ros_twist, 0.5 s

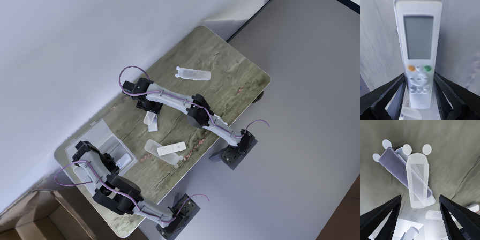R 460 -55 81, -2 0 -100, -91 -41 2, 70. L 380 293 30, -29 8 -96, 96 -3 -29, 50. Camera 137 68 990, 18 -19 -96, -72 -69 0

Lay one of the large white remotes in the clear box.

right_twist: {linear: {x: 0.000, y: 0.001, z: 0.001}, angular: {x: 0.00, y: 0.00, z: 0.00}}
right_gripper: {position: 0.069}
left_twist: {linear: {x: -0.001, y: 0.000, z: -0.001}, angular: {x: -0.01, y: 0.01, z: -0.01}}
left_gripper: {position: 0.065}
